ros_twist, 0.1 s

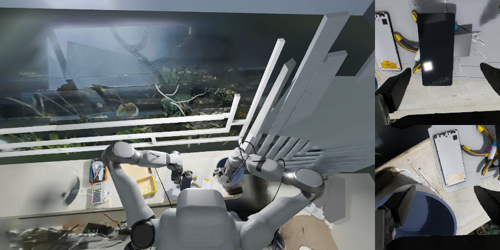R 365 -160 173, -3 23 -97, 35 91 21, 80. L 383 79 115, 6 -17 -98, 10 98 -17, 89. Camera -83 39 1470, 56 2 -83, 4 -100 1

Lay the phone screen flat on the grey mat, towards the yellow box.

right_twist: {linear: {x: 0.001, y: -0.011, z: 0.011}, angular: {x: 0.01, y: -0.02, z: -0.04}}
right_gripper: {position: 0.081}
left_twist: {linear: {x: 0.003, y: -0.024, z: -0.004}, angular: {x: 0.01, y: 0.02, z: -0.09}}
left_gripper: {position: 0.089}
